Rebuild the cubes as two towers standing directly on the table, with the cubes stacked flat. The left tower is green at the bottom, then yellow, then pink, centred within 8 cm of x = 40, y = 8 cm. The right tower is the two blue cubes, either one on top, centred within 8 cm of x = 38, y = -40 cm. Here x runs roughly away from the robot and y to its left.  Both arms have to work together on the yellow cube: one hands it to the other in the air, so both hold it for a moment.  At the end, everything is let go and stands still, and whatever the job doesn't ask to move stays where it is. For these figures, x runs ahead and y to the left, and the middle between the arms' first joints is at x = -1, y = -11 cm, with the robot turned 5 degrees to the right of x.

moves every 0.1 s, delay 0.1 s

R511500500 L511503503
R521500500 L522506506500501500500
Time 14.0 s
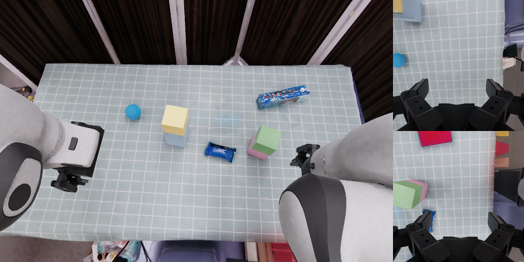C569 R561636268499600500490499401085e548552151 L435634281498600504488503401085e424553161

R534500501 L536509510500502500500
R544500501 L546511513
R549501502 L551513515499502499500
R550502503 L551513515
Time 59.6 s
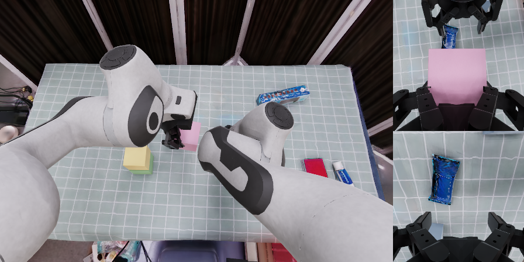C569 R518683300473596501493499400085e547548211 L490657307529595493483497402058e434545211

R458504533499506492500 L453493480502494496490
R458504534499506492500 L453493479502494496490
R457504534499506491500 L453493479502493496490
R458503532499506491500 L454493480502493496490
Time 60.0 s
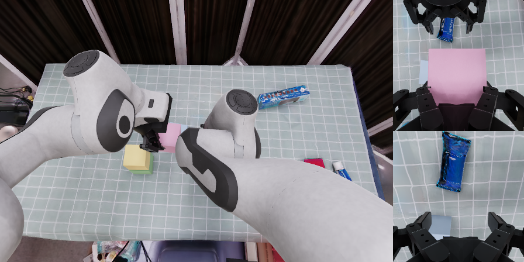C569 R507683307482598501490499401085e543551217 L475656305529595494488498401058e431544205

R458503531499506491500 L454493480502494497490
R459502531498506491500 L454494480502495497490
R462502530498505491500 L456495481502495497490
R473501525498505493500 L467496483502497498490
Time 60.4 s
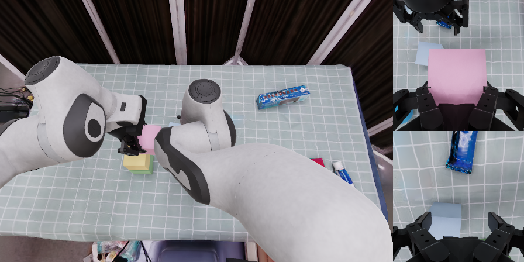C569 R495684314490599502487500401085e538555224 L462656303531595496494498400058e428544199

R477501523498505494500 L474502484501498498490
R481501521498505494500 L481507486
R483500520499504494500 L483510487
R483499518499504494500 L484511488
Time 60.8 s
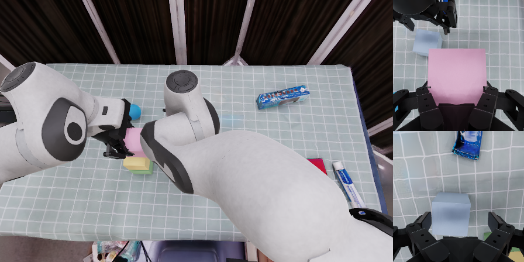C569 R488685319495600501486500401085e534559229 L454657301532595497496498400058e426544196

R485498516499504495500 L486510491
R487498514499504496500 L488509493503499499490
R491498512500504496500 L491507495503499499490
R495497509500503497500 L493508497503499499490
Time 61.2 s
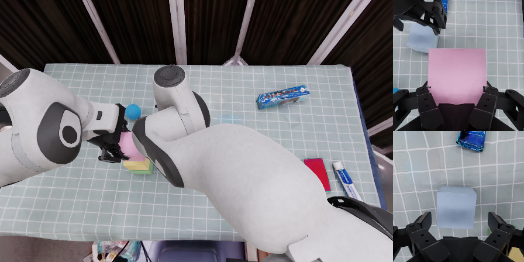C569 R484685322497600500485500401085e531561231 L450659299532595495496496400058e426544197

R497497507500503497500 L494509498503499499490
R499496506500503497500 L495511499503499499490
R499496505500503497500 L496511499503499499490
R499496505500503498500 L497509499503499499490
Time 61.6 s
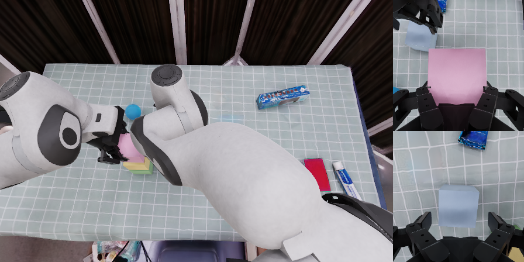C569 R483686323498600500485500401085e530562232 L449661298532595495496496400058e426544197

R498497504500503498500 L497506499503498499490
R498498503 L498504500504498499490
R499500502 L498503500504498499490
L498503499503498499490
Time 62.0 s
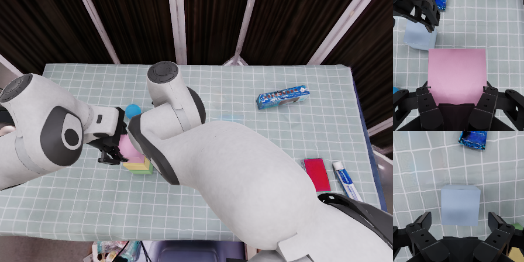C569 R482685324500600500482500402085e529562232 L449662298531595495496496400058e426544198

L499502499503498499490
L500501498503499498490
L501500498502499498490
L503498498
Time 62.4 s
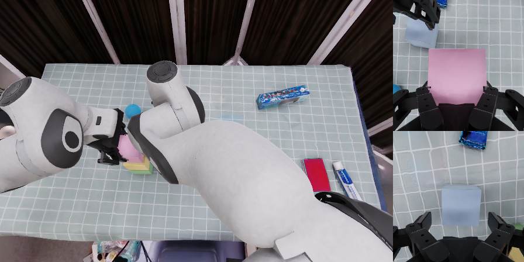C569 R483685324500600500482500402085e529563232 L448664299531595497497498400058e426544198

L504496499
L504496499
L503497500
hold
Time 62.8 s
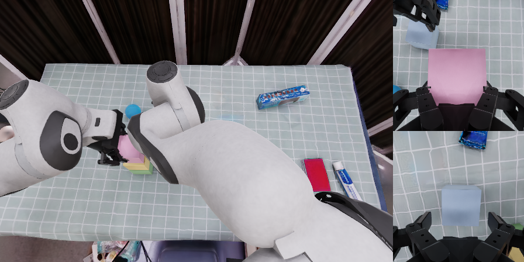C569 R483685324500600500482500402085e529563232 L449663298533595498497499400058e425544197

hold
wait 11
R499511501 L499506500
R498522503500501501500 L499510500
R499534503 L499510500500500500527
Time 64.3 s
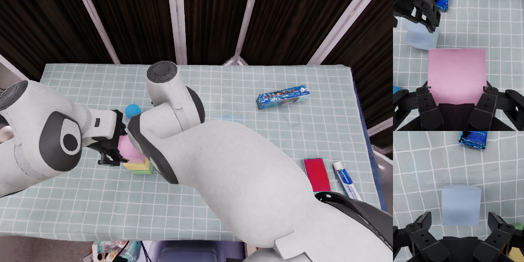C569 R482685324501600500482500402085e529563233 L449663298533594498497499400058e425544196

R499545503500502501500 L499507501500500500527
R499547503 L499504502501501500527
R499545503 L500502502501501500520
R499532503 L499490502501501500511
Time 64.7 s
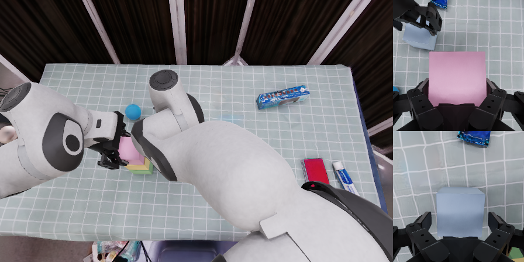C569 R483695324501600499482499402085e527566236 L449665298533594498498498400078e426544198

R499519504 L499479502
R499509504502502501460 L498464502
R499503504502502501460 L497452500
R499502503502502501460 L495455498
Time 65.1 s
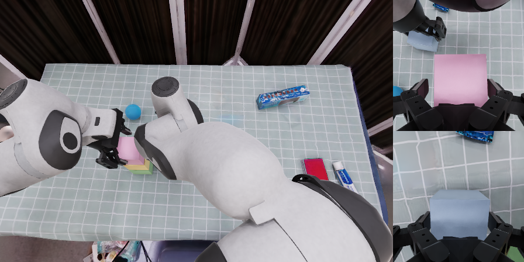C569 R483700323501600499482499402077e526569238 L449661299534594499497500400085e425544196

R500502502501502501460 L492457496
R500502502501502501460 L490461494498499503500
R502490500501502501460 L490472494498499503500
R505476499501502501460 L491482494498499503500
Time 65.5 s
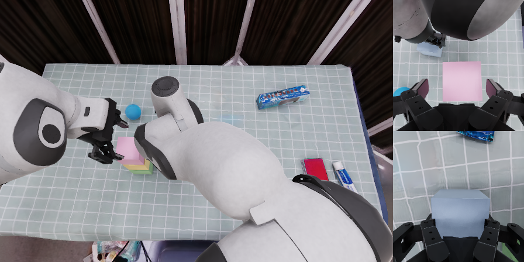C569 R483700324501600499482499402058e526569238 L450651300535594500496501400085e424544190

R514467493501501501460 L491490494498499503500
R524460486 L491495494497500503500
R531460479499499500490 L491496494497500503500
R536462473 L491496494497500503500
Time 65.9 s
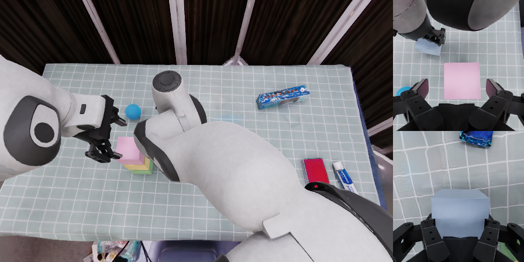C569 R484693325500600501481501402058e528566236 L450647300536593501497502400085e424544188

R538465470499497500490 L493496496498499503500
R531474474499497500490 L496496498
R532477473499496500490 L499497499
R533479472499496500490 L501498499
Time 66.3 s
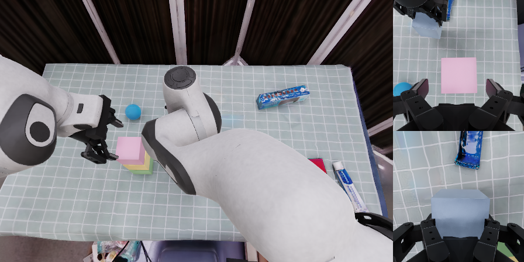C569 R493682319500600501482501402058e534557226 L447646298533594499497499400085e424545187

R538481470499496500490
R542481468499496500490
R545484467499496500490
R545486466499496501490
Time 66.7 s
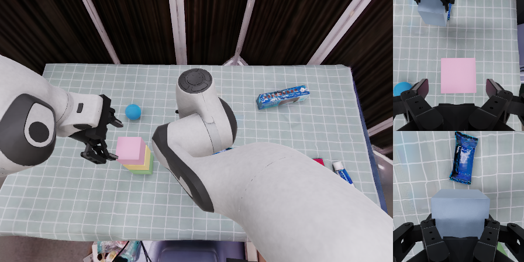C569 R502677313501600501486501401058e539552219 L447646298533594498497499400085e424545187

R545490465499497501490
R545492465499497501490
R544495466500497501490
R543497467500496501490
